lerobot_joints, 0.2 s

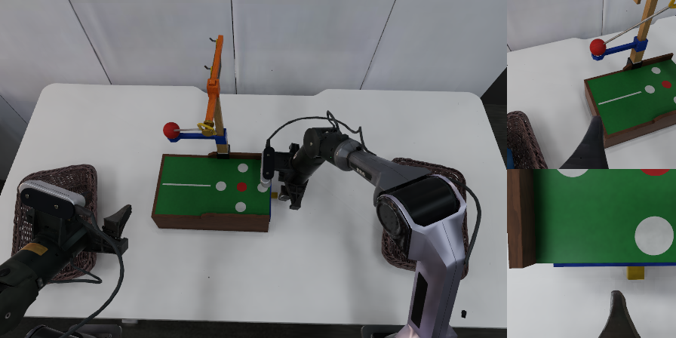R joints 23 120 -79 16 46 -75, 366 -98 81, 1 27 -96, 100 -5 -1, 45. L joints -16 34 -30 -6 32 7, 219 231 320, 80 -28 -53, -33 -94 0, 69. Camera -20 -15 884, 48 -1 -88, -1 -100 1
{"right_j1.pos": 22.6, "right_j2.pos": 119.7, "right_j3.pos": -78.8, "right_j4.pos": 16.0, "right_j5.pos": 46.3, "right_j6.pos": -75.0, "right_grip.pos": 45, "left_j1.pos": -16.1, "left_j2.pos": 34.1, "left_j3.pos": -30.3, "left_j4.pos": -5.7, "left_j5.pos": 31.9, "left_j6.pos": 6.5, "left_grip.pos": 70}

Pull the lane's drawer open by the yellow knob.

{"right_j1.pos": 23.7, "right_j2.pos": 121.4, "right_j3.pos": -77.2, "right_j4.pos": 16.7, "right_j5.pos": 42.3, "right_j6.pos": -75.8, "right_grip.pos": 46, "left_j1.pos": -16.1, "left_j2.pos": 34.1, "left_j3.pos": -30.3, "left_j4.pos": -5.7, "left_j5.pos": 31.9, "left_j6.pos": 6.5, "left_grip.pos": 71}
